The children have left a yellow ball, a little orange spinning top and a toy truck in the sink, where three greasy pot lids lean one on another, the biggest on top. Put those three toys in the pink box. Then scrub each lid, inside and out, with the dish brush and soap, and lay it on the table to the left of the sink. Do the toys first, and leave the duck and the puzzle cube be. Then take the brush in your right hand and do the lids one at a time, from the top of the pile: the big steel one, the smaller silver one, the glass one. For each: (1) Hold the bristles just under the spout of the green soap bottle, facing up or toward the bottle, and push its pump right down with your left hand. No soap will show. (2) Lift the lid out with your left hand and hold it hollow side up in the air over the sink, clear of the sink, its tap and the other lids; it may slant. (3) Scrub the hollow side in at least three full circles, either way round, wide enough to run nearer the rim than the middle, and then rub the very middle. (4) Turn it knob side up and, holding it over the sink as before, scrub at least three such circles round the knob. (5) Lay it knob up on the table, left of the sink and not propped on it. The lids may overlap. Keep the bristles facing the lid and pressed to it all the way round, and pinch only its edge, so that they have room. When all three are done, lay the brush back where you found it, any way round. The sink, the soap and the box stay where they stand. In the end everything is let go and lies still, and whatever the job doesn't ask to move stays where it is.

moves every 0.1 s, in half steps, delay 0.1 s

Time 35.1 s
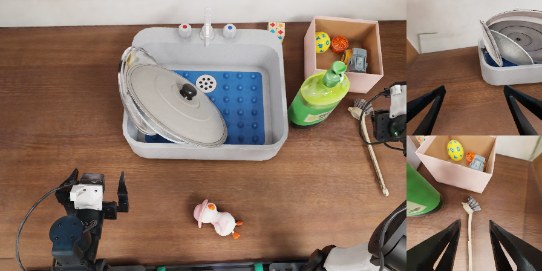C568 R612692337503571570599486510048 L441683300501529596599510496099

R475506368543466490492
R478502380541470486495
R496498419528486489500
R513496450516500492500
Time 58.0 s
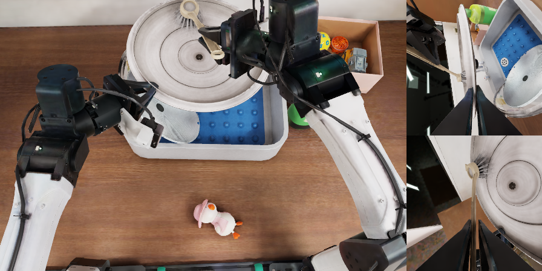C568 R494622347425538555505585447014 L476641331569537562474593473006

R441504383474514508490
R482506351477506500490
R512508341479502494490
R562516359478500489490
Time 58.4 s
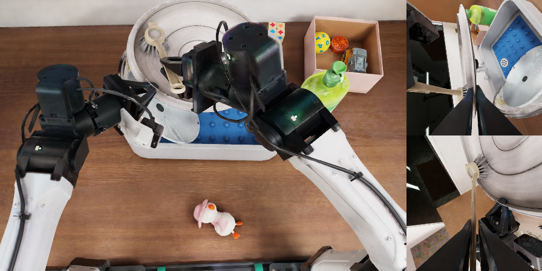C568 R481619330423537552501582443014 L476641331569538562475593472006

R588520376475498486490
R617514415480496487490
R630506441484492488490 L498502503
R632524495492488481490 L496502502
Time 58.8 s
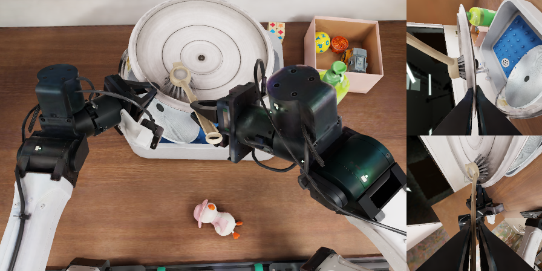C568 R497615307425546547508577437014 L476641331570537561473593475006

R624534531501482478490 L495502504
R606548578507486480490 L496502502
R591548612513490482490 L498504503
R553550638511500488490
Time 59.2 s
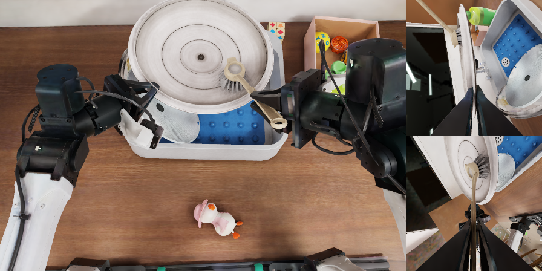C568 R520618315430553547515576437014 L476641331570537561472593476006

R525550652508510493490
R466544645502514504490
R429542634496520512490 L502500497
R390530592491522518490 L502500497
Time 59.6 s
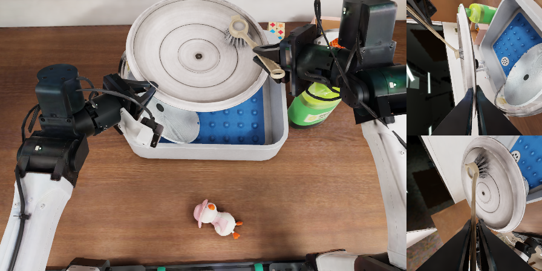C568 R519623341430548553515583446014 L476641332568537563473593474006

R372524564486524522490 L504500495
R374514505480524523490 L505500496
R381512465476522522490 L502500497
R411510415474518515490
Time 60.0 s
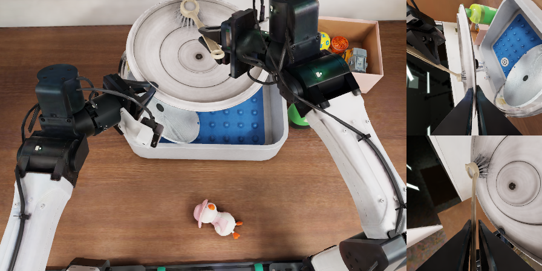C568 R497622348426538555506585448014 L476641331569537562474593473006

R439504381474514508490
R482504351477506500490
R512508341479500494490
R562516359478500489490
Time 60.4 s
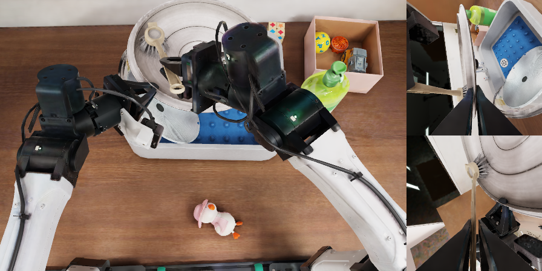C568 R481618326423538552502582443014 L476641331570537561474593472006

R588520376475498486490
R618512414480496487490
R631504439484492488490 L498502503
R632522495492488481490 L498502503
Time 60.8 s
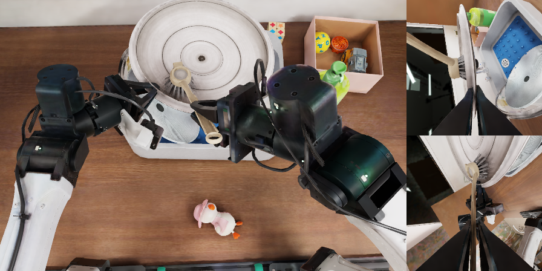C568 R497615306425546547508577437014 L477641331570537561473593475006

R621536532501482478490 L498502503
R605548580507486480490 L496502502497494500495
R591548612513490482490 L496502502496494499495
R555550637511500488490
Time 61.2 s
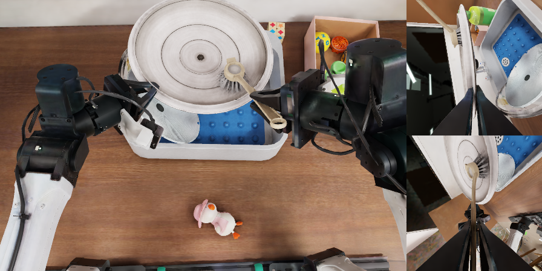C568 R520618315430553547515576437014 L476641331569537562472593476006

R525550652509510494490
R466544645504516505490
R427538633496520512490 L502498497
R388528591490522517490 L502498497
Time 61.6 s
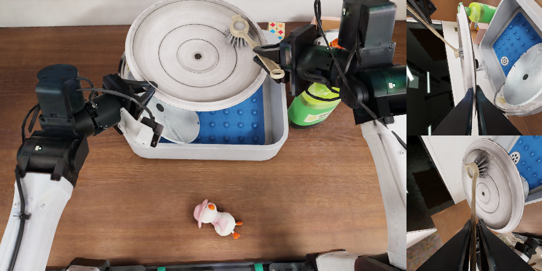C568 R519623341430548553515582445014 L475641332568538563474593473006

R370520562486522522490 L502498497
R372512506482524524490 L502498497
R383504466479522522490 L504498498
R411510412475518514490 L504498498
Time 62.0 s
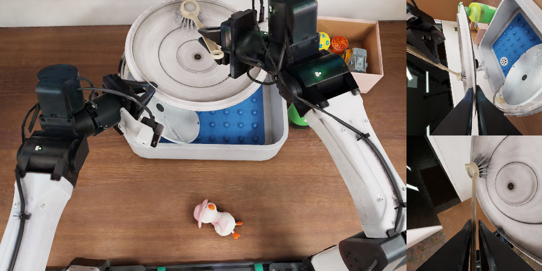C568 R494623347425538554505585447014 L476641331568538563474592472006

R439510379477514508490
R478482380479504502490 L503496500506504502495
R501454403482496497490 L503496500506504502495
R515466454488500496490 L503496500
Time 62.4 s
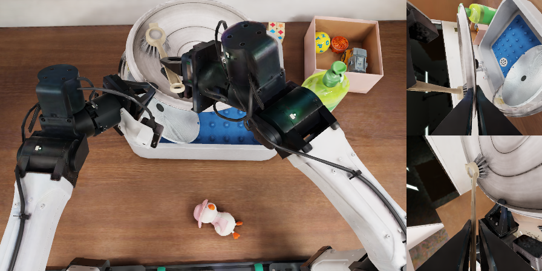C568 R481618329424540551503581442014 L476641331569538562474592472006

R507480480494502501490
R505498494 L497504500
R507500498496504502490 L496506502
R507502498496504502490 L496506502
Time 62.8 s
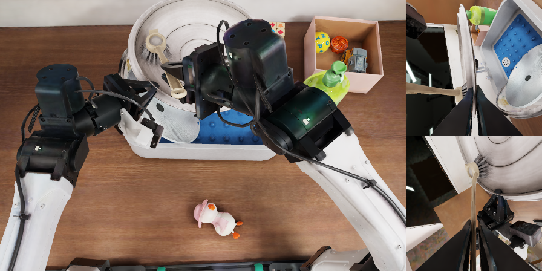C568 R482615325424542549505580440014 L476640331570536562473593476006

R507502498494504501490 L496506502
R507502498 L496506502
R507500498 L497504500
R507500498 L497504500
R507500498 L497504500
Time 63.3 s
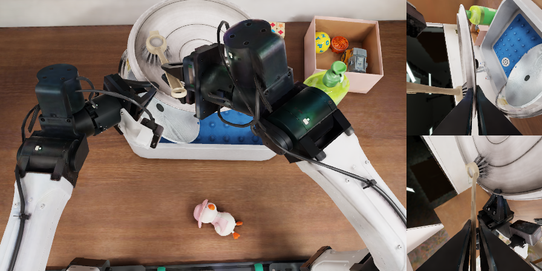C568 R482615325424542549504579438014 L476640331569537562473593475006

R504498498
hold
hold
hold
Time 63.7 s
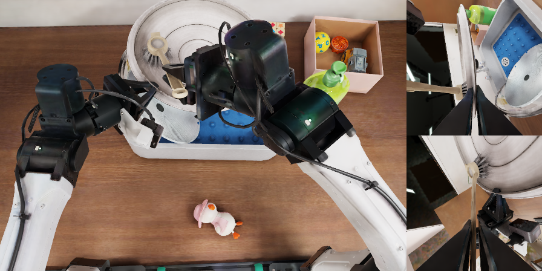C568 R482615324424542549503578438014 L476641331569537562473593475006

R509522469501498506490
R516544439500496510490
R555548424492494501490
R583546430482494491490
R597540471482492491490
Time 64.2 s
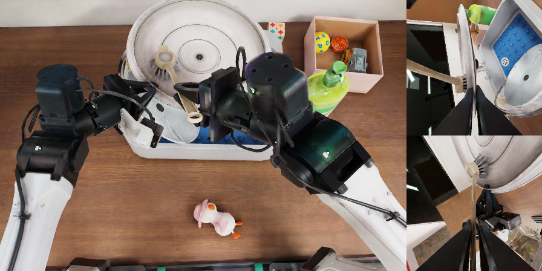C568 R489617315423539550501579439014 L476641331569537562473593474006

R596540505482488494490
R562560557490490493490
R535576587496494492490
R486558592496498495490
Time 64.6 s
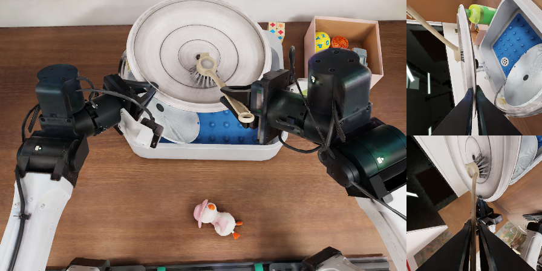C568 R506619317425543550501576435014 L476641331569538562473593474006

R454538588497502498490
R449526557 L504498498
R453520535496502499490 L505496496
R495520506496500499490 L505494496
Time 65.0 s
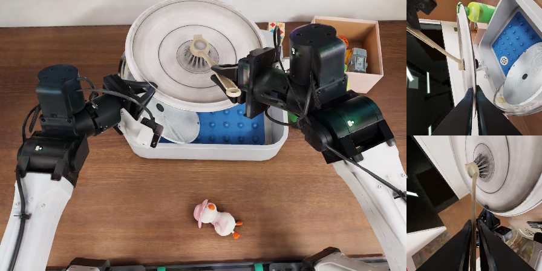C568 R502622328425543551501578437014 L475642332568538563473592473006

R526522489497496498490 L504494498
R545526487495496496490 L504496498
R553532483494494495490 L501496498
R528536499491496496490
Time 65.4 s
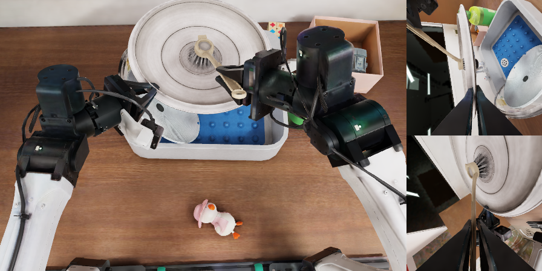C568 R504621327426542552501578437014 L476641331570537561473593474006

R503540512491498496490 L496500505
R467540520490502497490 L496500505
R444540525487504498490 L495500504
R440536520488502499490 L495500504
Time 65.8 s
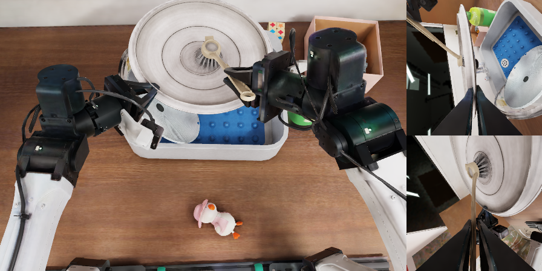C568 R508621326426542552501578437014 L476641331570537561473593474006

R452532511488502499490
R491532508491498498490 L504496498
R521534508491492498490 L504496498
R525512516493494500490 L502496497
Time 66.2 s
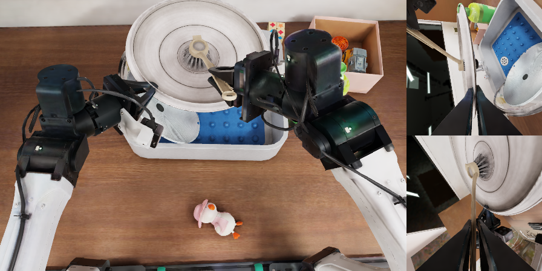C568 R502622327426542552501578438014 L475641332568538563473593474006

R518490519494496498490 L501496498
R508456519
R504432521
R514438518508500499490
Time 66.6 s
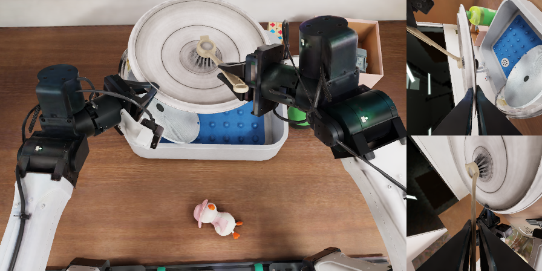C568 R505619327426546550502575434014 L476641331570537561473593474006

R524452508516502499490 L498502503
R556458499519510492490 L498502503
R583444493524516488490 L498502503
R617410488535524484490 L498502503
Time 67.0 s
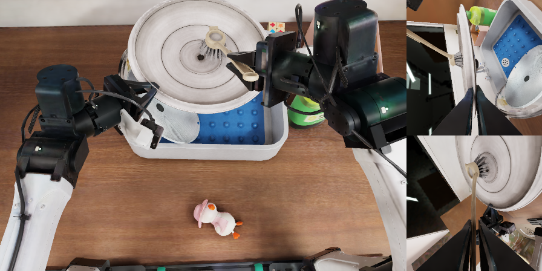C568 R510613328429547553501575434014 L476640331570537561473593475006

R638392484540528480490
R628410496533526480490 L496496499487492488495
R607438511524522481490 L494490498474488475495
R573468520514514485490 L493462482449482444495
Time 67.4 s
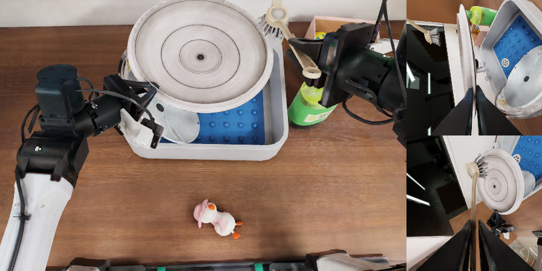C568 R532597324443544570496583445014 L476640331570537562476593472006

R549488527506508489490 L490436467432476418495
R525502526 L486434459410474397495
R510504520501498498490 L489442454395474383495
R502502514 L491458463388478380495
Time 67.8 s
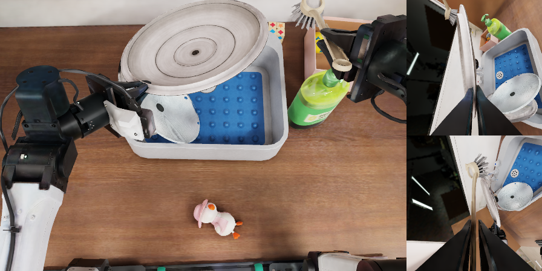C568 R540594326451544575496585447014 L474632327573528562515582444006

R500502513 L491474468383480379495
R500502513 L490504477376482379495
R500502513 L490528487372484378495
R499506514 L489544504370482379495
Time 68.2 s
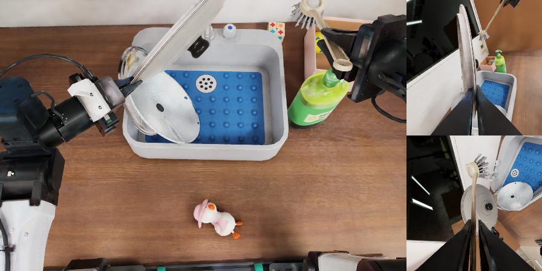C568 R540594326450544575495585447014 L472621323579510561556529423006

R499508514 L489554514372480378495
R486522522496484505490 L494562525373480376495
R475540529492470511490 L496568535374480375495
R464552541492450521490 L495578546377480374495
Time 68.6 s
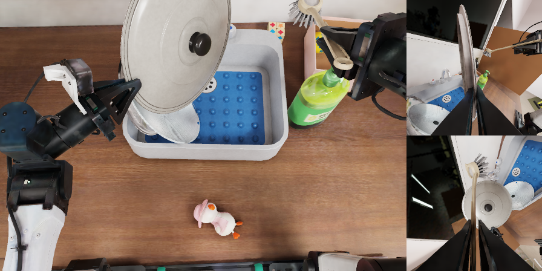C568 R540595327447543573496585447014 L472622324577496563556456429006

R457558547493434530490 L493588555380480374495
R457552547496432532490 L491588558391482385495
R460540543499434532490 L491584556403484396495
R470532533497456520490 L489566537437486435495
